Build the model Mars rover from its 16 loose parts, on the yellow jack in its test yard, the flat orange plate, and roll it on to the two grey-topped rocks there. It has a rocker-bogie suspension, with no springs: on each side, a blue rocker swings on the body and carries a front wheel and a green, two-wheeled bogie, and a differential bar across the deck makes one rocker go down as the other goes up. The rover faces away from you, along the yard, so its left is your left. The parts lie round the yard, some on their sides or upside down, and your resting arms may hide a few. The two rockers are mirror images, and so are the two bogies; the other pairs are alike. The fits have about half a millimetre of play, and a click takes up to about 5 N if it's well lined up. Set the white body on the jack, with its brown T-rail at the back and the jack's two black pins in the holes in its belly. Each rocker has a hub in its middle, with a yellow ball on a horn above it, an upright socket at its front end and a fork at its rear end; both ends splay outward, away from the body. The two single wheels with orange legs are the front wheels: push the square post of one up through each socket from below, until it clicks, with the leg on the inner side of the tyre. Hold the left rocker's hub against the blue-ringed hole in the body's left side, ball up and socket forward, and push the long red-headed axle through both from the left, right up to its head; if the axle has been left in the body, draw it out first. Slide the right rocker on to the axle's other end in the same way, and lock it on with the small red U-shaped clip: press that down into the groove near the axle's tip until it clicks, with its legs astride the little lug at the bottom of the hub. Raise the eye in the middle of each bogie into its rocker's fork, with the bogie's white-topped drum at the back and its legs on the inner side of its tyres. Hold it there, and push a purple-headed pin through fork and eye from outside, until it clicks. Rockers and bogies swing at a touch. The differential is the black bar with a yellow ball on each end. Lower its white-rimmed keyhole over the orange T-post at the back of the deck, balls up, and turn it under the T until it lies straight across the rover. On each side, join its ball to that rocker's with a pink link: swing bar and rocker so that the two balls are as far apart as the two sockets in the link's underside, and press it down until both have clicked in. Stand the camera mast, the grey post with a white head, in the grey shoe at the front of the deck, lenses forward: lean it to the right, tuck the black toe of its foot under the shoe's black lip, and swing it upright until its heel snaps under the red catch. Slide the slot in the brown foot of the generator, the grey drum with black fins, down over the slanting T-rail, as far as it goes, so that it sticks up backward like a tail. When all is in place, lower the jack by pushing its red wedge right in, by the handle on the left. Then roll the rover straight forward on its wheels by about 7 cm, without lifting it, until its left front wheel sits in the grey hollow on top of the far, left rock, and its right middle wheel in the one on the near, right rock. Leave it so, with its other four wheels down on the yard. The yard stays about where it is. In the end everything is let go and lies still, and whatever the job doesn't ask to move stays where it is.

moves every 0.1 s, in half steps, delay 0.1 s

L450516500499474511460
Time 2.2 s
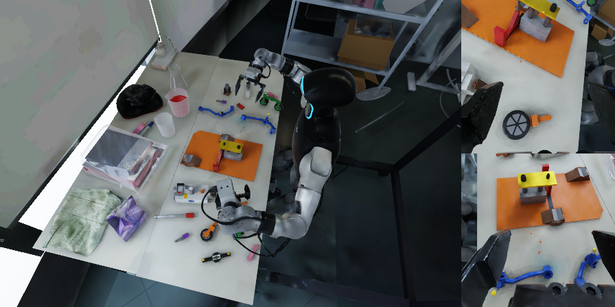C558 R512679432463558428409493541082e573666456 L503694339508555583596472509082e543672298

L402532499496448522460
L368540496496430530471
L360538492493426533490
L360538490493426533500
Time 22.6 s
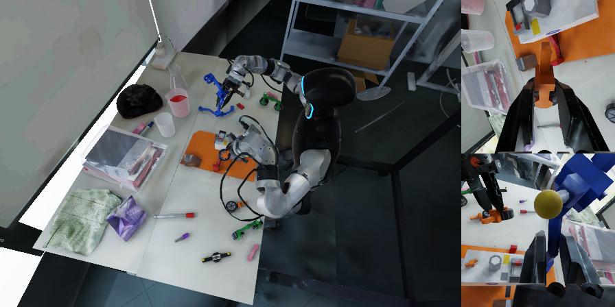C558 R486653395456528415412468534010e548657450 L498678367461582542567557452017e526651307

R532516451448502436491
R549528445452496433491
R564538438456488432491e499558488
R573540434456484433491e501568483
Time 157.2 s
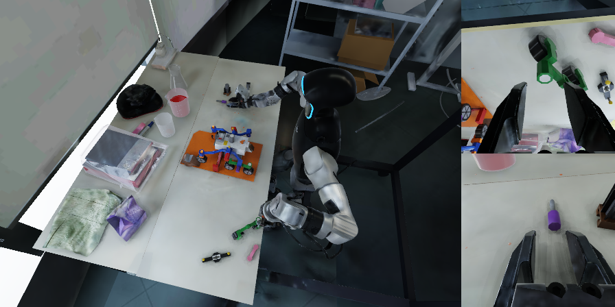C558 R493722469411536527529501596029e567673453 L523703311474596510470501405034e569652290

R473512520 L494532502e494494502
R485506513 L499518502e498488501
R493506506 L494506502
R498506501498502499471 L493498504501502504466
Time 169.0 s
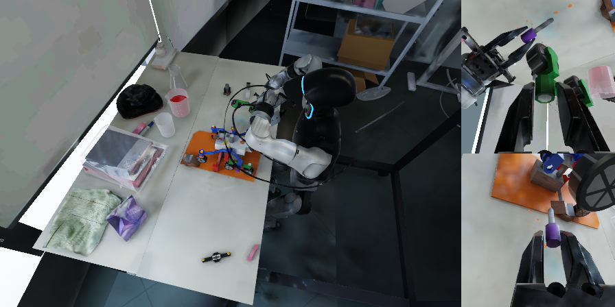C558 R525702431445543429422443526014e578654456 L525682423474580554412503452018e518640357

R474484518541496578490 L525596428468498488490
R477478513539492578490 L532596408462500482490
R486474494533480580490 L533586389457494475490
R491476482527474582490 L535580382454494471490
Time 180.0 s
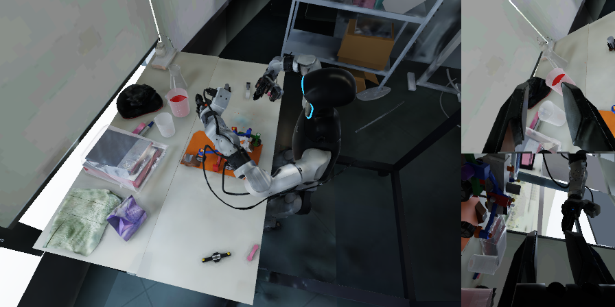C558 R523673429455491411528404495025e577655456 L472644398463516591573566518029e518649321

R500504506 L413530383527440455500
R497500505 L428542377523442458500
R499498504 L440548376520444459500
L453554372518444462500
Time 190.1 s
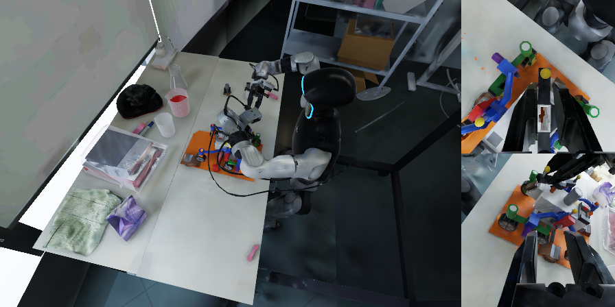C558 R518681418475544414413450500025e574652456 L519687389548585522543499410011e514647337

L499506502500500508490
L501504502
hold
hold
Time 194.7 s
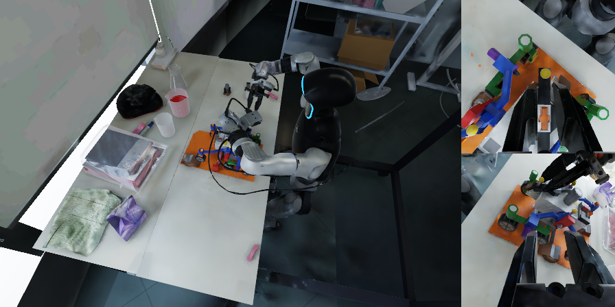C558 R518681418475544414413450500025e574652456 L519692389545587521542501409011e514644338

L499508498
L499508498
L499508498
L499508498
L499506498
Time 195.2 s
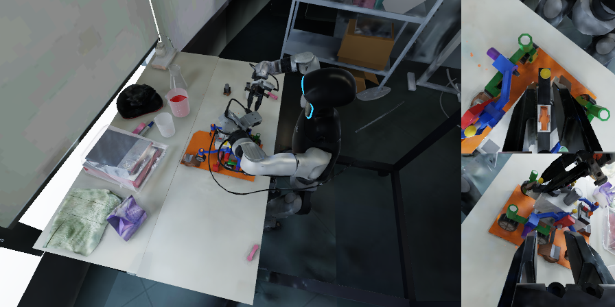C558 R518681418475544414413450500025e574652456 L519692389545587522542501409011e514644338

L499504498
L499504498
L500500500
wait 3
L497500503500484500490
L494500508500468500490
L493500510500456500490
L491502511500454500490
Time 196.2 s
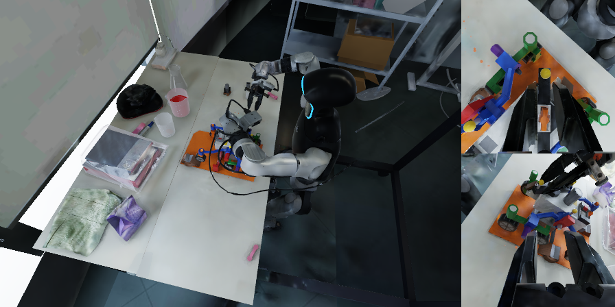C558 R518681418475544414413450500025e574652456 L518692390542587526552501414011e514643336

L490502509500454500490
L488500510498454501490
L488500508498452499490
L488502508499452498490
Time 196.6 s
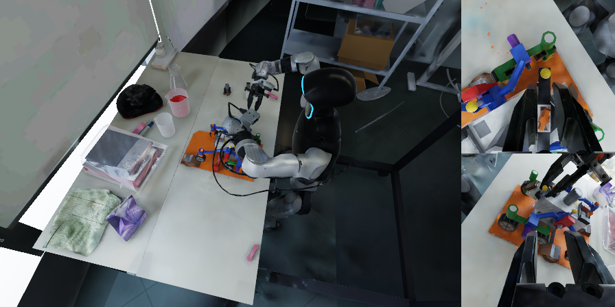C558 R518681418475544414413450500025e574652456 L517693392534587536572501431011e515641334

L485502506500452500490
L485502506498454501490
L485502504498454501490
L484500502500452500490
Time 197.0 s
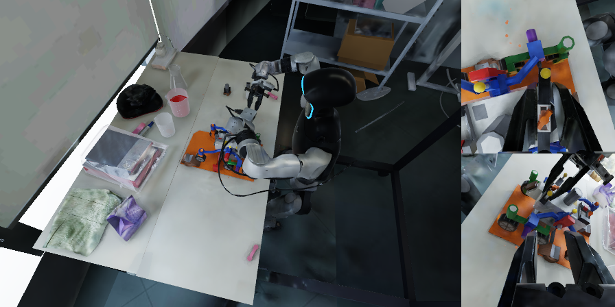C558 R518681418475544414413450500025e574652456 L515692394523587544588500453011e516640333

L484502502501452502490
L484500502498454501490
L489500499498470501490
L493502498500484500490
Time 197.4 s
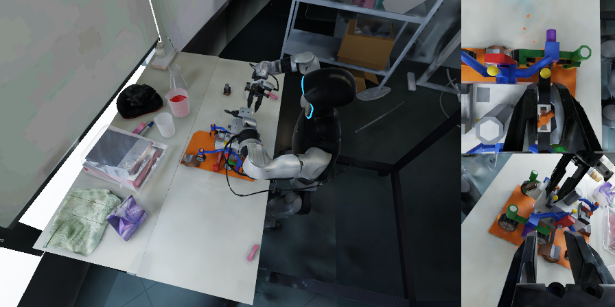C558 R518681418475544414413450500025e574652456 L513693395511587548598500478011e516639332

hold
L496500499
L498500499
L497502497
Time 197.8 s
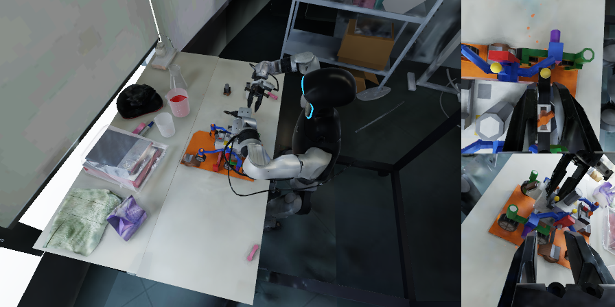C558 R518681418475544414413450500025e574652456 L513693395509587549598500482011e516639332

L495500497
L496500499
L496500499
R493532527527500513500 L499500498
R488566551553500524500 L501498498
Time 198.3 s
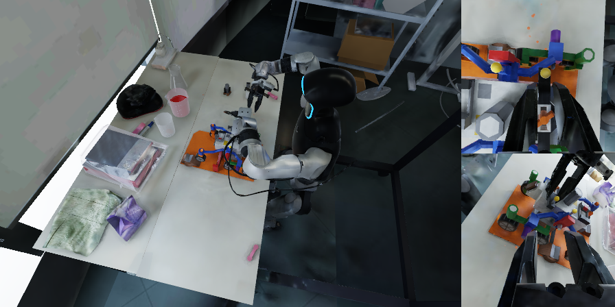C558 R518682418475545414414449499025e574652456 L513693395509587549598500482011e516639332

R491588577573496531500 L501498498500500500514
R496590588575492531500 L500498500500502500513
R510586601577484528500 L499470498500502500510
R521582609577478524500 L499442498
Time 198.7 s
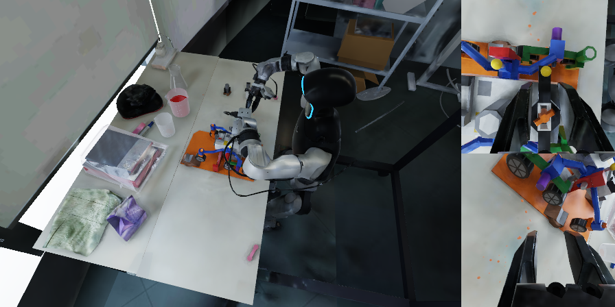C558 R517695430467569436424440475025e575652456 L513693394508587548599500483022e516639331

R542576617575468514500 L476430490524498491500
R554568624573464506500 L454432484547492482500
R572556627564464492500 L426452452557486488500
R586546625560464483500 L417468426553486497500
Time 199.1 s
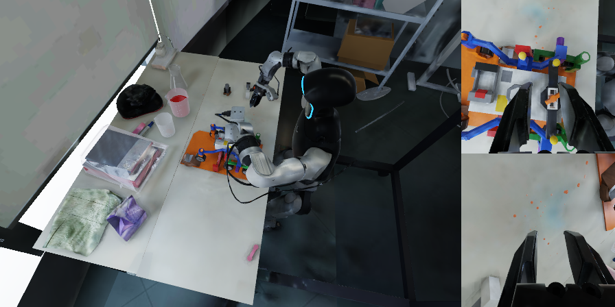C558 R524708449468588464438452438025e576651456 L506684390511578562599494490023e519639323

R596528625551470473500 L425488399536486509500
R606518624547474468500 L439500388520490513500
R612502622542482463500 L463510377502492514500
R619492620540486457500 L475522370491492513500
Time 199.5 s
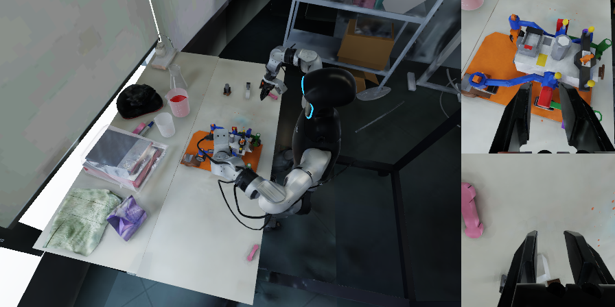C558 R539713468485598485448480417025e576650456 L493683371501565576600496502023e527645308

R585494580527492470500 L493526365480496512500
R552498543515498481500 L503530364473496508500
R522500519508500491500 L507518415481500505500
R514502513505500495500 L507508467490504503500
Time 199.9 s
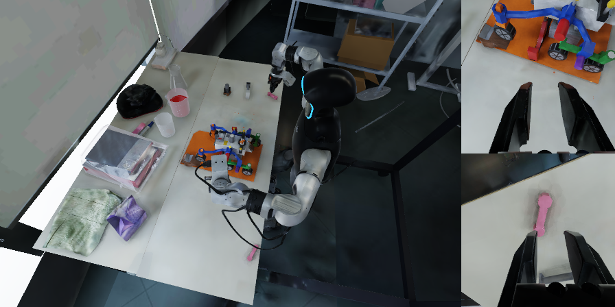C558 R551712478499600497450497413025e576647455 L490689347492573568600503509023e535645301

R514502513505500495500 L506500498
R513502511505500495500 L504498501
R509502508 L502498501
R506500507 L502498501
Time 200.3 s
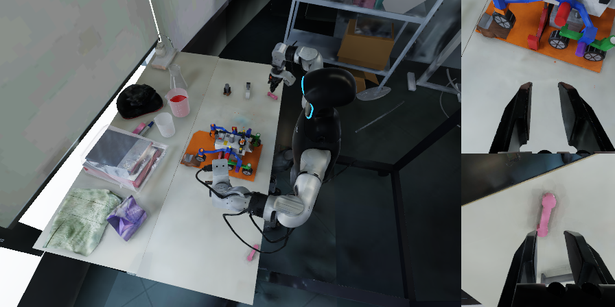C558 R552713479500600498451499413025e576647455 L491689345492575566600504508023e537645300

R504500505
hold
hold
hold
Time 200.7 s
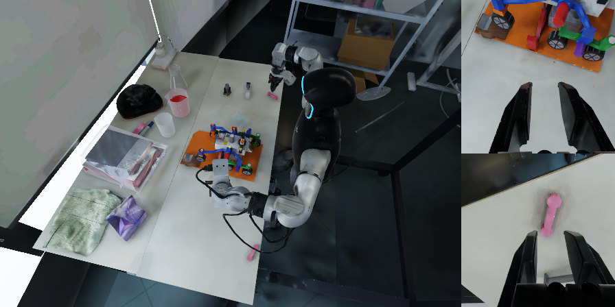C558 R552713480501600500451501413025e576648455 L491689345493574566600504507023e537645300

hold
R499506498500514500500
R500514500500526500500
R497522497499532502500
R495524497499532502500
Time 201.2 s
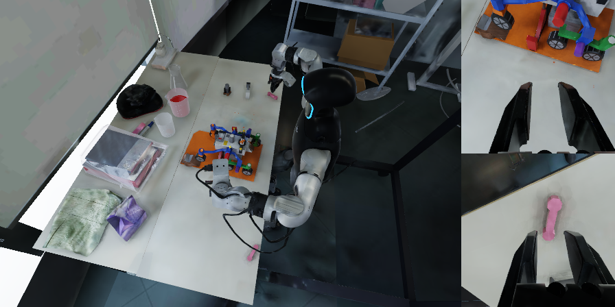C558 R553715481502600500443501418025e576650456 L491689345493574566600504507023e537645300

R495532497499520502500
R495538497499510502500
R494532500
R495524504
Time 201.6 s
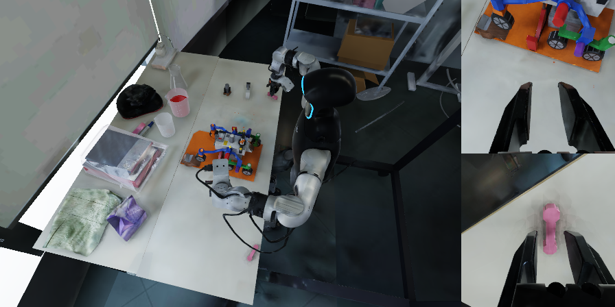C558 R552721480502600498434500425025e576655456 L491689345493574566600504507023e537645300

R499512502
R501504502
R499500502500500500474
R498500501500500500474
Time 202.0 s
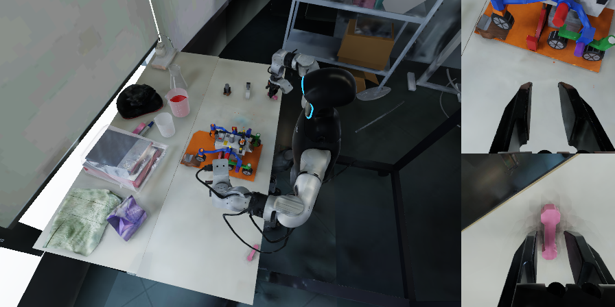C558 R552723480501600499434500425019e576656456 L491689345493574566600504507023e537645300

R502500501502500499488e498490501
R501500498500500500492e500490500
R498502494498500501492
R498500499498500501491
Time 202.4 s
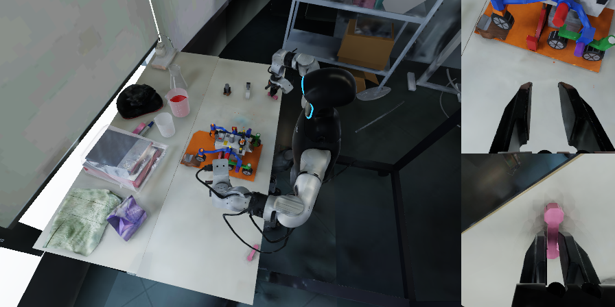C558 R552723481501600500434501425010e575655456 L491689345493574566600504507023e537645300

R499488498
R502476501
R502452501
R498432501
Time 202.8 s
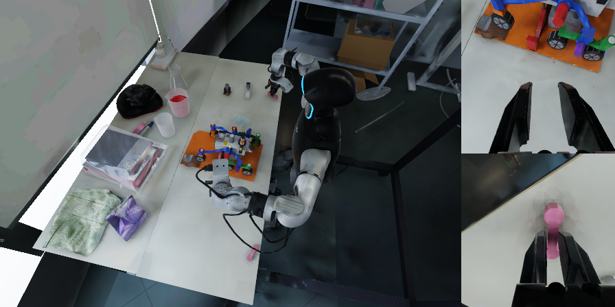C558 R552721481503600500434501425010e575654456 L491689345493574566600504507023e537645300

R493448498
R495476495
R497494497
R496494501
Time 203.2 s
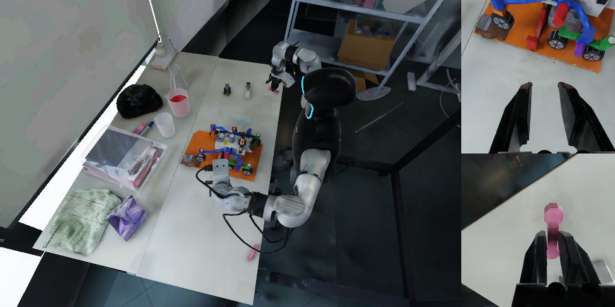C558 R552714480503600499434501425010e575650456 L491689345493574566600504507023e537645300

R497494503
R497494503
hold
hold
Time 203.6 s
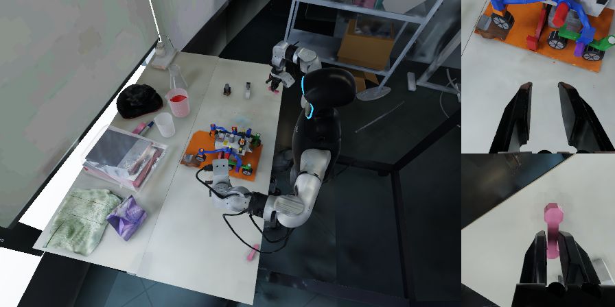C558 R552713480502600499434501425010e575650456 L491689345493574566600504507023e536645300

hold
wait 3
R453486474495494512491 L487452529503508497500
R404470448490488524491 L474406555507516496500
R374460424486484531491 L477384579515520494500
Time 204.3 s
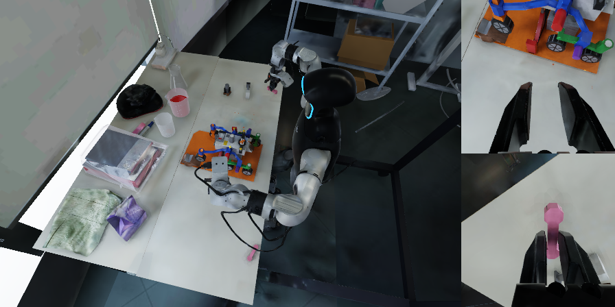C558 R547711479497600499435497424010e574650456 L490685348496574567600503502023e534644302

R373462413483484530491 L487388585520520490500
R378458408483484528491 L530432585537518490500
R380458401482486526491 L567470583551516490500
R391456396483486519491 L593534548550508494500
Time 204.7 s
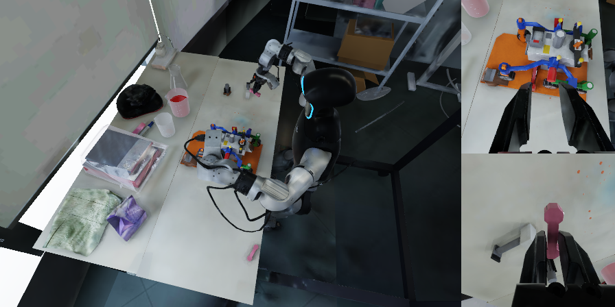C558 R524703465479597490444480419010e569652456 L490670362508564577600499491023e528642308

R394456389480488518491 L599574526541504499500
R401454380482486516491 L565550509526500503500
R409454376482486511491 L532510516516504504500
R419448369485484506491 L506492513507502502500
